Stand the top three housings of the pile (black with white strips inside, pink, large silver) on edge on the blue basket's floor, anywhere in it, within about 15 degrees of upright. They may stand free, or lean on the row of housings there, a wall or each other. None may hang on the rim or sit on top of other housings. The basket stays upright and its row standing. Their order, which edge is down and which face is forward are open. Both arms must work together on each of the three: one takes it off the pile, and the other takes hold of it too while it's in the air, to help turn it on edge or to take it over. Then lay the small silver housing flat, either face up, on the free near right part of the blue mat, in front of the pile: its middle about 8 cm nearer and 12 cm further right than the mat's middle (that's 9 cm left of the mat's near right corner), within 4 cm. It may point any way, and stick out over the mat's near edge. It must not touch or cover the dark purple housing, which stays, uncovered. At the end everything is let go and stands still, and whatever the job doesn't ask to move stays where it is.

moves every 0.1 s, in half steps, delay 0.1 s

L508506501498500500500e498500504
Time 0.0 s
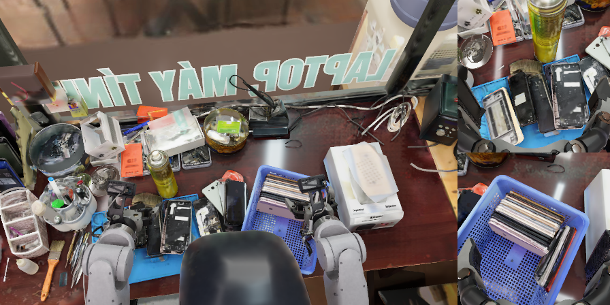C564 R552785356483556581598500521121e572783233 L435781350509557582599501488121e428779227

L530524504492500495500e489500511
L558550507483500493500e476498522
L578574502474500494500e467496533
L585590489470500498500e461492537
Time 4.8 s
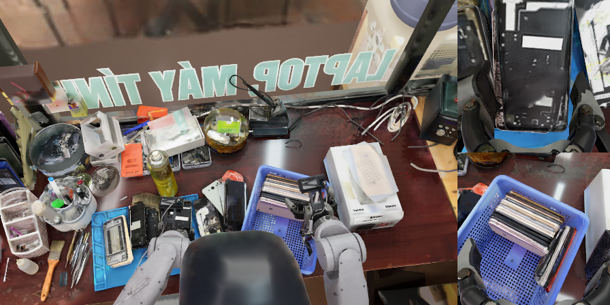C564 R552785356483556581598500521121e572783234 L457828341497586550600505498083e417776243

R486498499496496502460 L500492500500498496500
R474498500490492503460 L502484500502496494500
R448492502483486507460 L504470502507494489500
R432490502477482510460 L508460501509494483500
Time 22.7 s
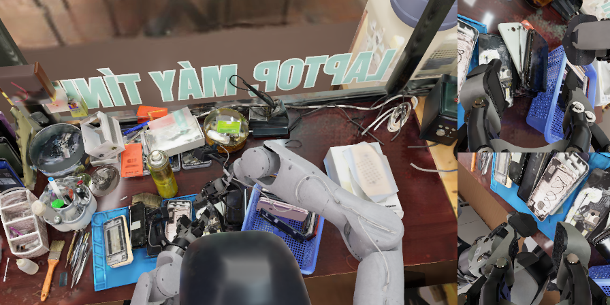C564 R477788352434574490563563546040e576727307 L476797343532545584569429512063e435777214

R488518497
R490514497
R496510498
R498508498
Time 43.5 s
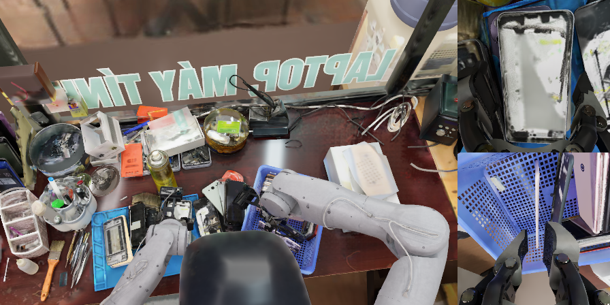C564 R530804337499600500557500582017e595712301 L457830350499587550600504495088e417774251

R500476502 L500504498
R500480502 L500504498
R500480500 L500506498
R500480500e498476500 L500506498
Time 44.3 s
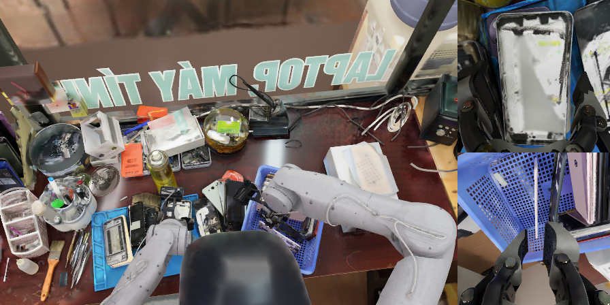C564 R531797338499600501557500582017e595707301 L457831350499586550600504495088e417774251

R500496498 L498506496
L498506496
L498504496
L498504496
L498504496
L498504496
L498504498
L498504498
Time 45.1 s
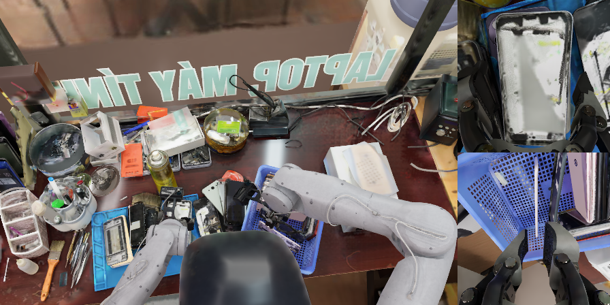C564 R531796338499600501557500582017e595707301 L457831350499586550600504495088e417774251

hold
hold
hold
L502494500
L504492500
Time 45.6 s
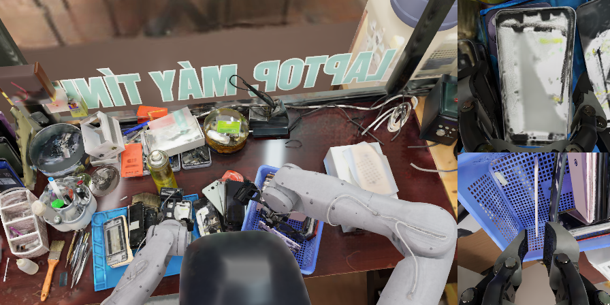C564 R531796338499600501557500582017e595707300 L457832350499587550600504495088e417774250

L506494500
L510496501
L512496503
L512498503
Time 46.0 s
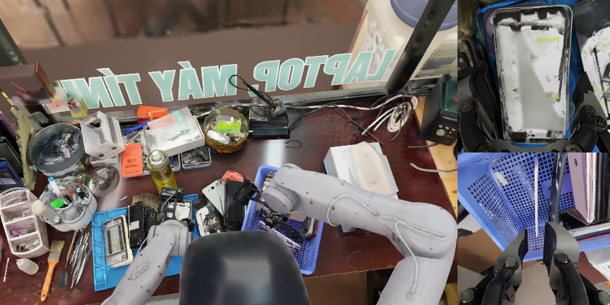C564 R531796338499600501557500582017e595707300 L458831349499587550600504495088e417774250

L504498504
L500500504
L498500504
L496500504
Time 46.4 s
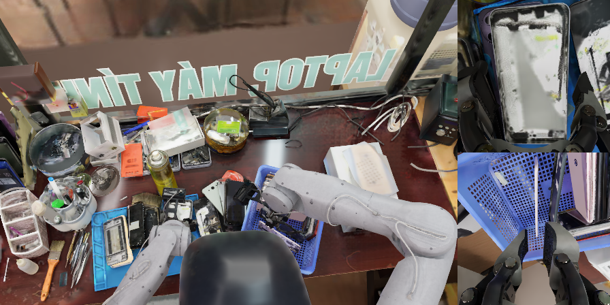C564 R531796338499600501557500582017e595707300 L458832349499587550600504495088e418775251

L496500504
L496500502
hold
hold
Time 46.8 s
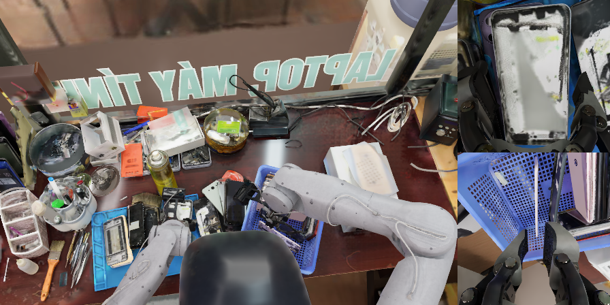C564 R531796338499600501557500582017e595707300 L458832350499587550600504495088e418775251

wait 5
L500500502500500502494
L500500502500500502494
L502500500500500500488
L502498500500500500488
L502500500500500500488
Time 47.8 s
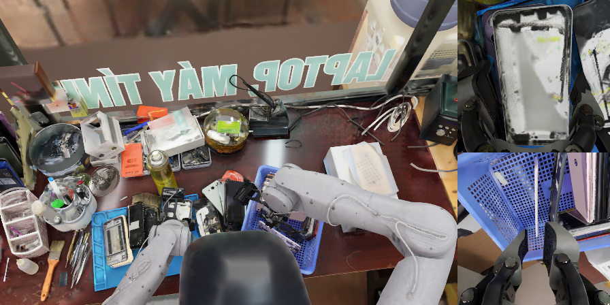C564 R531796338499600501557500582017e595707300 L458832350499587550600505495083e418775251

L502500500500500500494
L502500500500500500494
L502500500500500500494
L502500500500500500504
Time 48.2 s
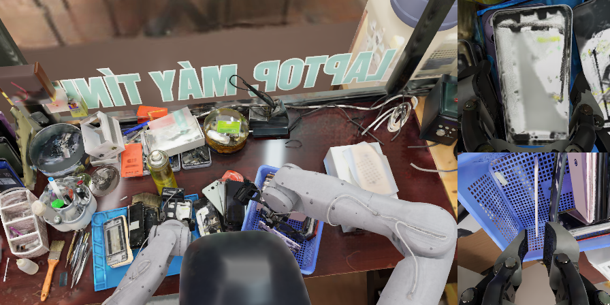C564 R531796338499600501557500582017e595707301 L458832350498587550600505495083e418775251

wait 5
R490496503498502504523 L502488500502500496500
R479492506497504510523 L504478500505498492500
R459486517493510517515 L506460498509492483500
R442482519490516525500 L510450497512488477500
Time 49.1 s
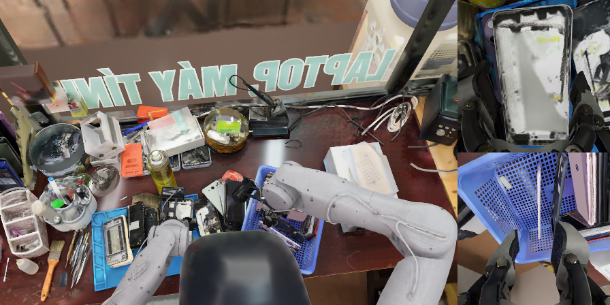C564 R528795338494600498559505581039e595707301 L459829350502585552600500496083e417775249

R434476527490518527500 L515450493512488473500
R432476525488518527500 L519456489512488471500
R455486516493510517500 L511474491508492481500
R455488514495510518500 L513476489510492481500
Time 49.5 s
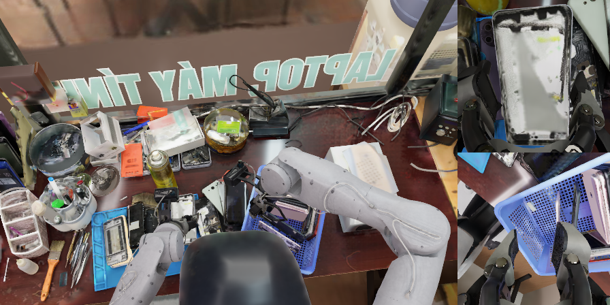C564 R516790343476597493566522572040e593710302 L462819349512580559598482503083e418776242

R442482517490514525500 L519466489512488475500
R457486517493510517500 L515478489507492483500
R457488517493512517500 L513476491508492481500
R440482517490516525500 L519466489512488475500
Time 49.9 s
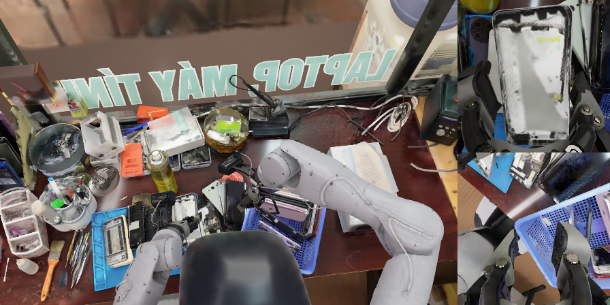C564 R507786346463592490567534565040e590713303 L466814347519573566595469508083e420778235

R457488515493510517500 L515476489507492483500
R457488515493510517500 L515478489508492481500
R440480517490514525500 L517466491512488475500
R457488515493512517500 L513478489508492481500
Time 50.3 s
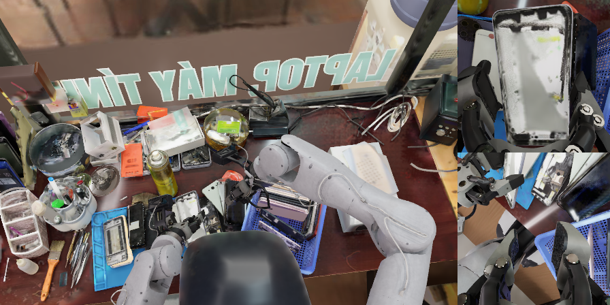C564 R497782349448585489567548557040e588716305 L469808346525565572588454511082e424778228

R457494513493510515500 L515476489510492481500
R443492515490512521500 L517464491514488475500
R437510509493510517500e469542506 L523462484512488471500
R448528502495506510500e469542506 L517468487510488475500
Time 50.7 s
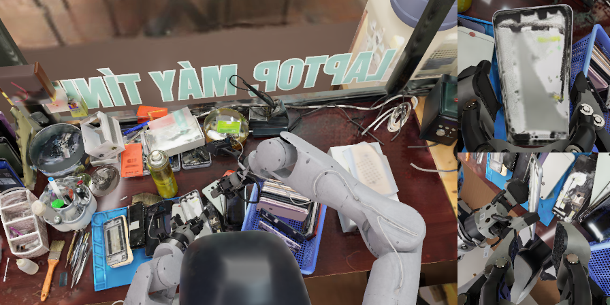C564 R487779352437577490564560548040e584720306 L473802344529554579579439512082e430778220

R462528495498502506500 L511480491507492483500
R472526496 L506490495503496490500
R476526496 L500494496502498494500
R478526494 L500490498502498494500
